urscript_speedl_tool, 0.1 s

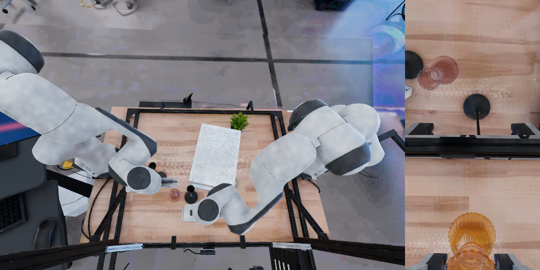R 48 953 57, 0 100 1, -100 0 -2, 37. L -172 865 171, -1 99 13, -100 -1 -5, 61. Camera 1050, 4 90 44, 100 -4 0

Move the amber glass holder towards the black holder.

speedl(in_tool([-0.001, 0.004, 0.022, 0.00, 0.05, -0.01]), a=5) # right
rq_move(167) # right
speedl(in_tool([0.000, -0.005, 0.006, 0.00, 0.00, 0.00]), a=5) # left
rq_move(53) # left
